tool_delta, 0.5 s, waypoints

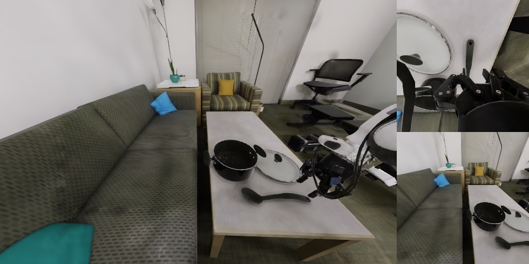R 413 425 244, -32 95 0, -6 -2 -100, 56. Camera 526, -1 54 84, 100 1 0

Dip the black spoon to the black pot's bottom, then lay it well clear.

R504493574502497496501
